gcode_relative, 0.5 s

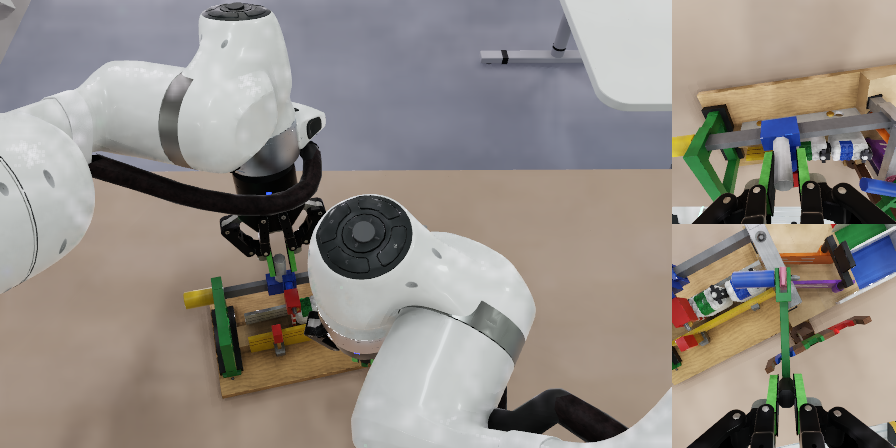R 345 6 134, 23 -5 -97, -23 -97 0, 16. L 486 113 121, -19 -8 -98, 21 -98 4, 23. Camera -13 47 836, 62 -1 -79, -2 -100 0

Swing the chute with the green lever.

T1 G91 G1 X0.5 Y-0.5 Z-0.3 A0.0 B0.1 C-0.1 S31.5
T2 G91 G1 X2.6 Y-11.0 Z-0.2
